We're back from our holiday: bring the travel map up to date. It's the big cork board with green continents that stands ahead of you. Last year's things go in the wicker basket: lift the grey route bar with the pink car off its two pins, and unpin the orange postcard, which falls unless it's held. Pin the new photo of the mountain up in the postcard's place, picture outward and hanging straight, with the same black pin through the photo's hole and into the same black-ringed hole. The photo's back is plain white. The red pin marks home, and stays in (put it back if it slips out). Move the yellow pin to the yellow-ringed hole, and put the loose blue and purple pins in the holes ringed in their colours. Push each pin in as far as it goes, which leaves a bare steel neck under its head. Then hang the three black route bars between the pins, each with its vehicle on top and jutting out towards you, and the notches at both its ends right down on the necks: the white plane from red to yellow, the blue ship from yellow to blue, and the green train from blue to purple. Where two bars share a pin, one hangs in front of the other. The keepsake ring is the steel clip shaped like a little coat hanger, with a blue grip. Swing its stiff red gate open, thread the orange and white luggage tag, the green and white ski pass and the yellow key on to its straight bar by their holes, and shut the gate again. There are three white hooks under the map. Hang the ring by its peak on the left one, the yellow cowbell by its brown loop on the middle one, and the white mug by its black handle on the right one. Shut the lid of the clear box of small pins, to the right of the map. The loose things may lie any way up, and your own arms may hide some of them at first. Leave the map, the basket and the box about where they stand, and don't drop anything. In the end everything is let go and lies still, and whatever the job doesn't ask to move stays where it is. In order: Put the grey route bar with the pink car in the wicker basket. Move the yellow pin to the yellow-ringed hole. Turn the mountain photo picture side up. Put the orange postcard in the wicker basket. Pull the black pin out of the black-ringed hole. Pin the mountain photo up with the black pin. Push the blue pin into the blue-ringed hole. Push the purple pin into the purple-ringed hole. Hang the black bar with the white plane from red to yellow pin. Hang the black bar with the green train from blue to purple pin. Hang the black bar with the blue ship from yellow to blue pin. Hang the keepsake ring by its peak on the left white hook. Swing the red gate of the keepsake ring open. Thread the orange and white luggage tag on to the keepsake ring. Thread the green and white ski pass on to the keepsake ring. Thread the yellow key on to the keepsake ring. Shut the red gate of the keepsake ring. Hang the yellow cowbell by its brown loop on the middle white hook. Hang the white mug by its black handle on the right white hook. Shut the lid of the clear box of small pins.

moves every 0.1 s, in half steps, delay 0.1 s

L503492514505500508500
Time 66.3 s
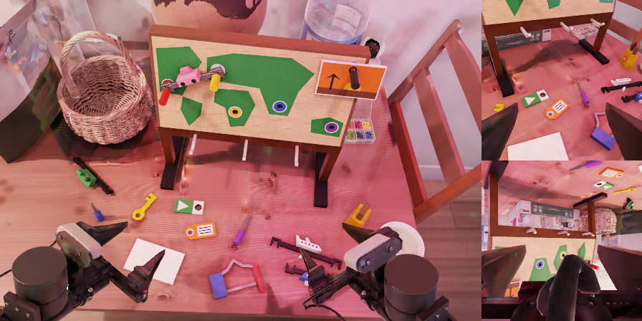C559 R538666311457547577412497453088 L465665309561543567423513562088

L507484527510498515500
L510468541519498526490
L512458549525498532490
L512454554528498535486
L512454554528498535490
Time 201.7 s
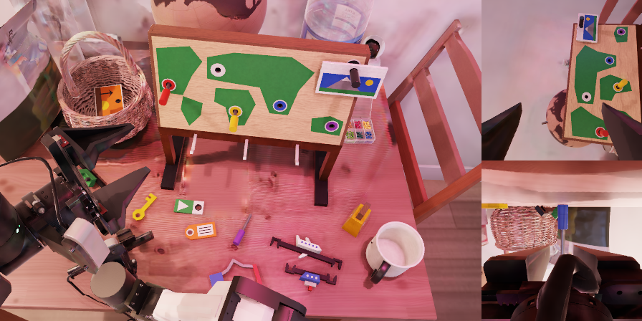C559 R432703334457518588410499456028 L470610321568509572494402518080

R500504500
R500504500
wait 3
R494504510
R488506521498498499500
R491506518
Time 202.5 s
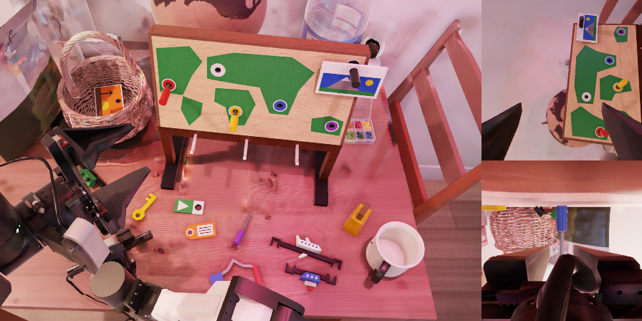C559 R431703335456517588410499456028 L470610321568509572494402518080

R492508516
R490506513
R492508514
R497506510
R497506510
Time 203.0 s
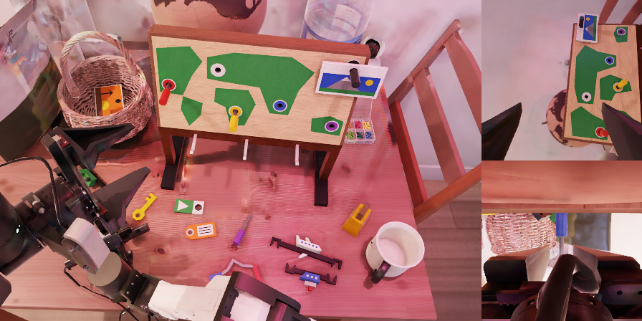C559 R429704339456518588410499456028 L470610321568509572494402518080

R494504510
R493504515
R494506513
R498506508
R499504502
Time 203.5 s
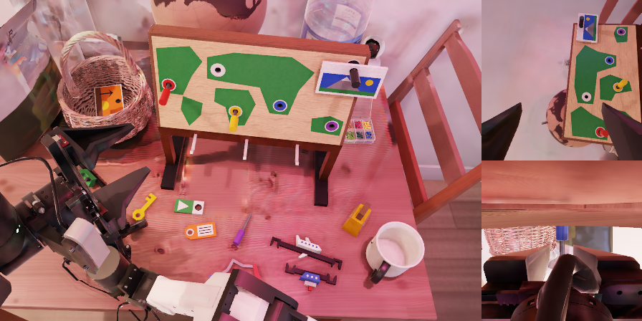C559 R427704342456518588410499456028 L470610321568509572494402518080

hold
hold
R500502500499500497471
R500502500501500498471
R500500500500500500484
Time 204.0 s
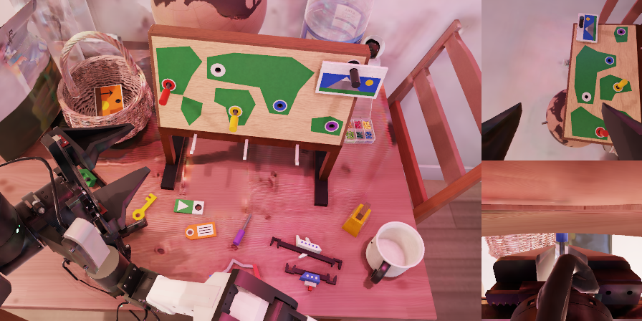C559 R427705342456519588410499456010 L470610321568509572494402518080

R500500500500500500495
R500500500500500500495
R500500500500500500495
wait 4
R500482500
R500464500
R502448501
R502438501
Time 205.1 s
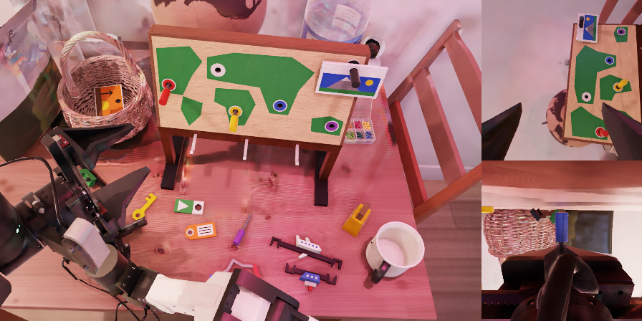C559 R427702342456519588410500455005 L470610321568509572494402518080

R517436510491496504495
R532438520482494503495
R526452518485496505495
R528456519485494502495
R533460515482488499495
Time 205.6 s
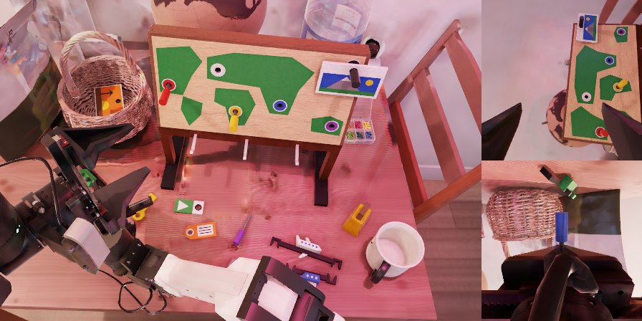C559 R432689345454524586411495454005 L470610321568509572494402518080

R543442526481488500495
R528456519489494503495
R529466513487492499495
R540468511482486496495
R553448521482486499495
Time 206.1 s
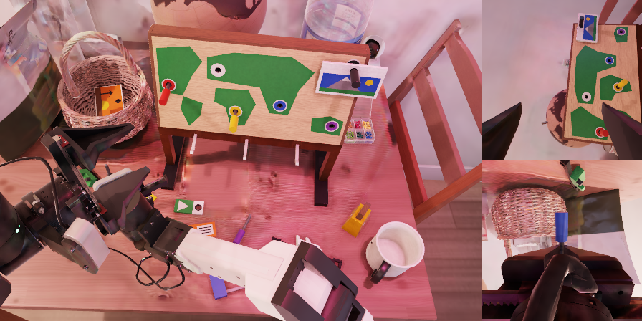C559 R440681349448537577416490447005 L470610321568509572494402518080

R537458520490494501495
R535472507487490499495 L506506494502498504500
R547472500482486496495 L513514489506496506500
R564452511480486497495 L514516488508494510500
R543464510488494500495 L506508494508494507500
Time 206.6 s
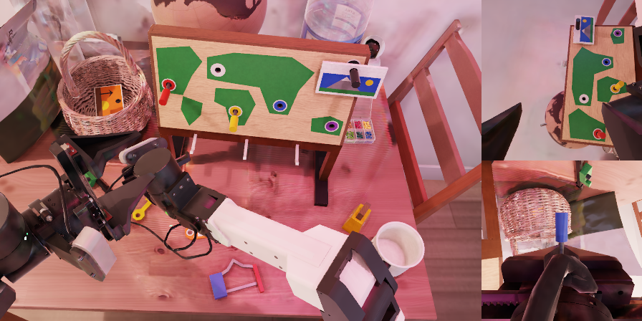C559 R452673352443548566420484442005 L472612319568509573496401517080

R542476497487492499495 L508510491509492508491
R551474489483488497495 L518518483512492512491
R569460495482488499495 L522520479512490514495
R547470500488494500495 L512510488511490509500
R542478485487492499495 L509510489511490509493
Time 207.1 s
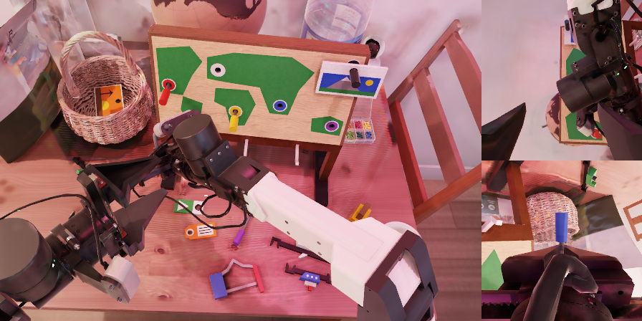C559 R465666353440556557423478440005 L477617314564511576504401511072

R552476476482490499495 L516514482512490512493
R570464477479492499495 L521520477515488514500
R546474486488496500495 L509510489511490509500
R541480476486494501495 L510508487511490509493
R549476466483494501495 L518514478513490510493
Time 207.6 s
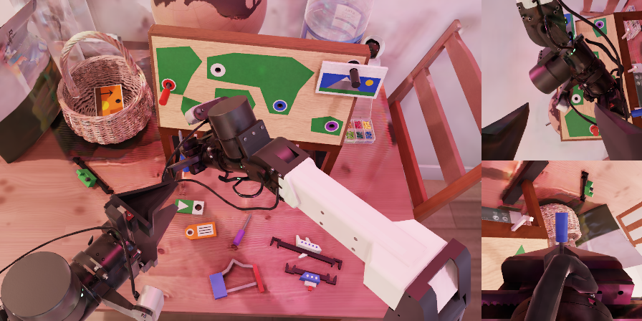C559 R477662349438564545425471440005 L481622310558511581513401504064

R566466465480494502495 L524524475515488514500
R542476477487496502495 L512510488511490509500
R540482468485496502495 L513510487513488510492
R547476458479496504495 L522518479515486514492
R560468452475498506495 L530528474516486517495
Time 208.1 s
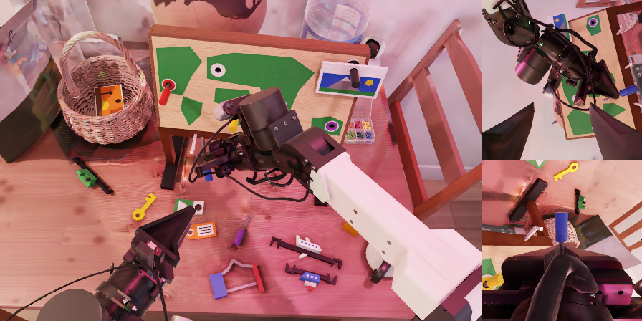C559 R487658343437569535427463443005 L486626305553509584521402497055

R537476466484498504495 L514512485511488509500
R534480460482500506495 L518512485513488510491
R542478450477500507495 L530522478517486515491
R548470447476502509495 L534528474517486518495
R544472443472504511495 L536524480517484518495
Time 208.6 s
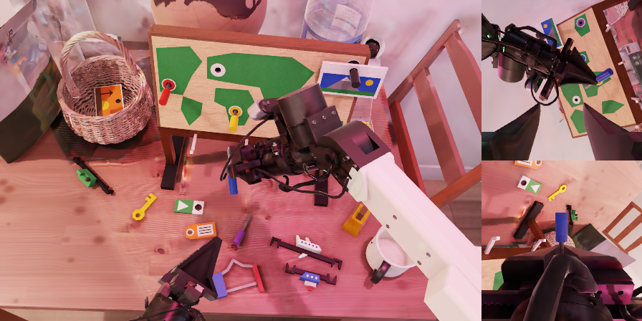C559 R499652333434572522428450452005 L494635298544507590537408489042

R542476434467504513495 L541526483519482519495
R530478450475504510495 L528520489515486514500
R525480452474504512495 L525516497514488511500
R525482452473506514495 L531516503513488510500
R518482462479504511495 L525512501508492510500
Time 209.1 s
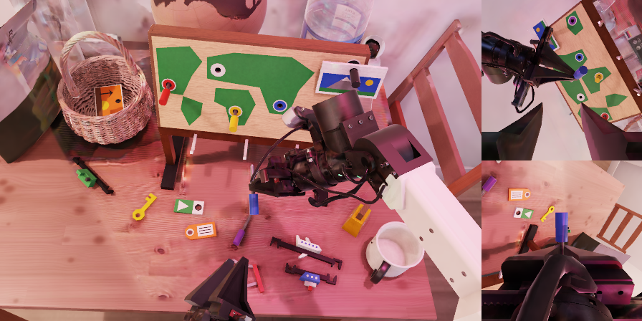C559 R508648321429570509431435468005 L503642295534501594551416482038

R511484470483504508495 L519500511507494504500
R509488473485504510495 L519498519507496504500
R508488475485504510495 L520502521506496506500
R504488482491502506495 L515498514
R502490485494502506495 L511496513
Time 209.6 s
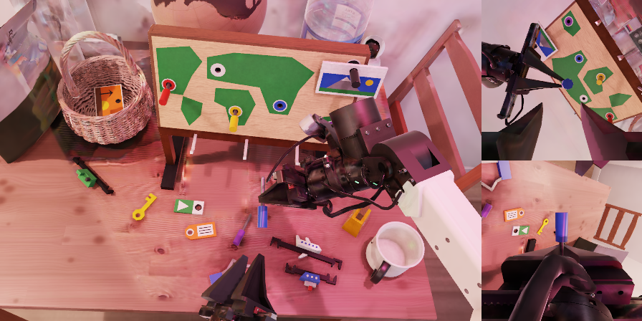C559 R510646316426567502434427480005 L508644297529498596557420481038

R503492488495502504495 L508494517
R503490490495502504495 L508496517
R503490490497500505495 L508498517
R502492489497500505495 L508498517
R500492488497500505495 L510498515
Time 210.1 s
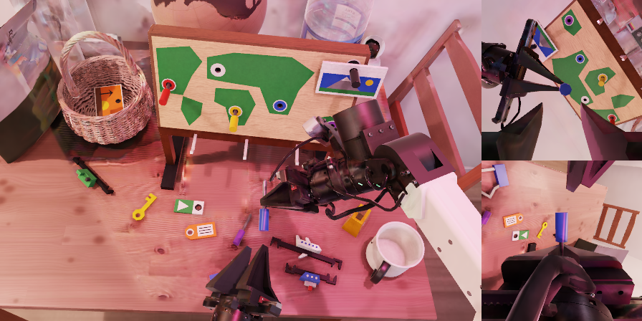C559 R511645314424565500435425485005 L509644301529498596557420481038

R501490491 L506498509
R501490494 L504498505
R501490494 L503498502
R501490494 L503498502
R501492494 L503498502
R501492494 L503498502
R500492493 L503498502
R499490495 L501496503
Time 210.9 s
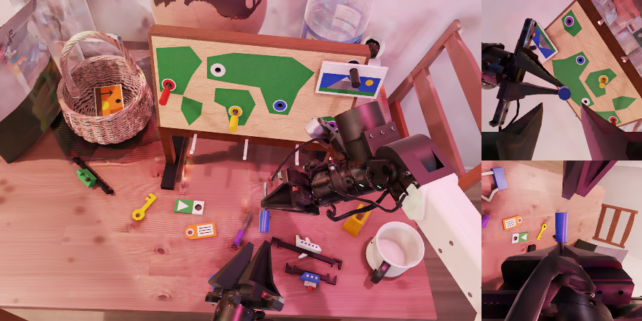C559 R511645314424565499436425486005 L510644302529498596557420481038

R499490495
R499490495
R500492496
R499492495
R500492496
R500494496
R500494496
R500494496
R500494496
R500494496
R500494496
R500494496
R500494496
R499496497
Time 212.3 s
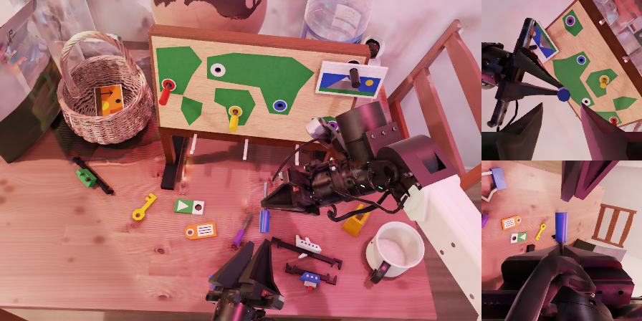C559 R511644313423564500436424486005 L510643302529498596557420481038

hold
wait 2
L505502510
L511504521500498500500
L508504517
L506504513
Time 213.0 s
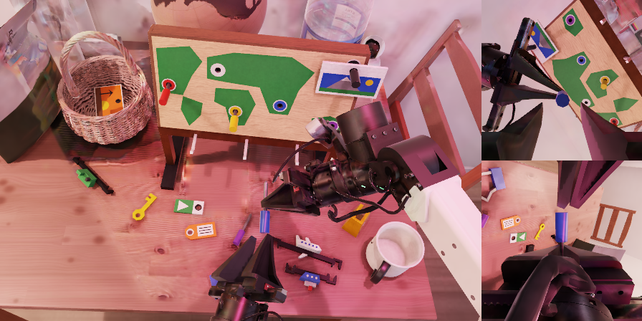C559 R511644313423564500437424486005 L511644305528498596557420481038

L507500516
L508502517
L505502510
L504504509
L504502512
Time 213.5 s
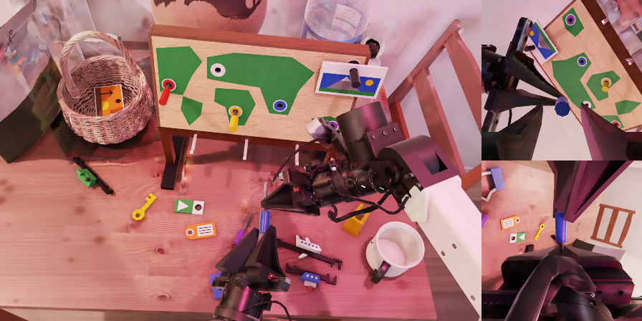C559 R511644313423564500437424485005 L512643308528498596557420481038

L506502513
L506502513
L505504508
L503504502
L502504501
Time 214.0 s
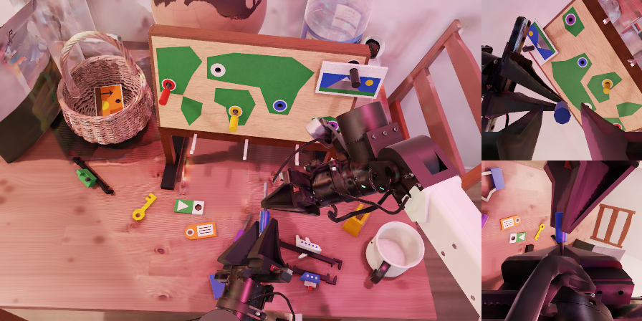C559 R511644313423564500437424485005 L513643310528498596557420481038

hold
L500502500500500500462
L500502500500500500462
L500502500500500500477
L500502500500500500486
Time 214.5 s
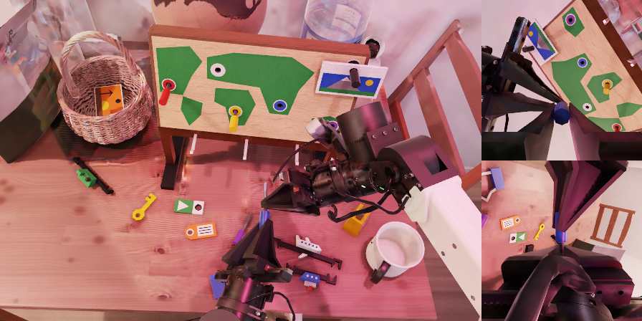C559 R511644313423564500437424485005 L513643310528498596557420481014

L500502500499500502486
L502502501499500502486
L502502501
L500502500
L500502500
hold
R500500500500500500516
R500500500500500500516
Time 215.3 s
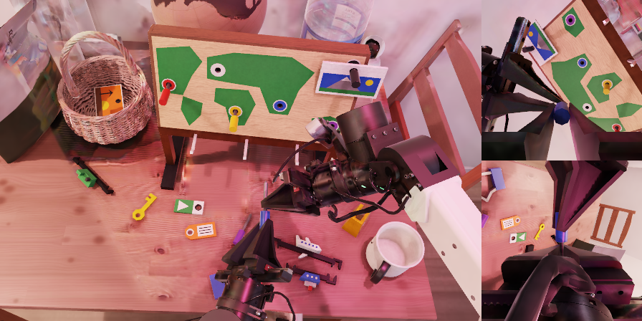C559 R511644313423564500437424486006 L513643310528498596557420481014

R500500500500500500512
hold
hold
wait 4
R512492500
R522484499
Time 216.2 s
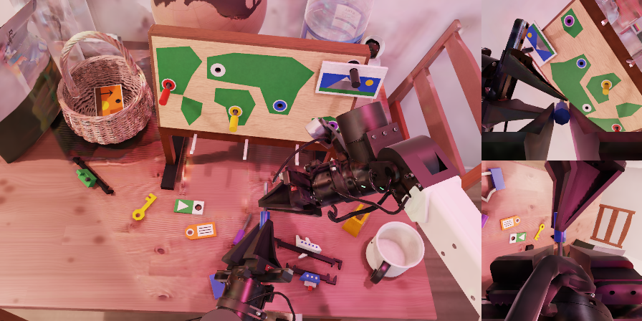C559 R511644313423564499437424485019 L513644310528498596558420482014

R529480499
R529480499
R529480499
R527482498
R515492498
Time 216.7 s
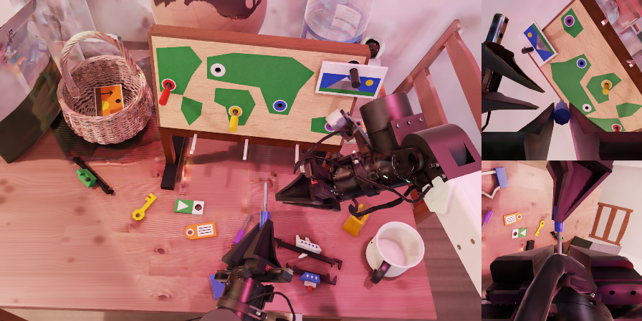C559 R517639313423564500437424485019 L513644310528498596557420482014

R505500499
hold
hold
hold
R516510500501506494500
R533520499506512490500
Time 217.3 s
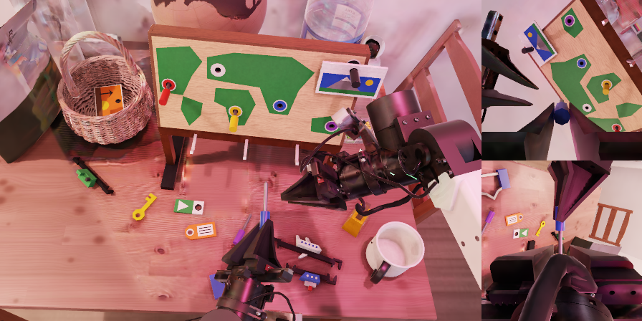C559 R519638313423564500437424485019 L513644310528498596557420482014

R552532499512520484500 L502500515492500493490
R562538502516524482500 L507500530486502489490
R561536507514524481500 L512500545475504483490
R557532506513522482500 L515502552470506480490
R546528505511518486500 L516504559466508475490
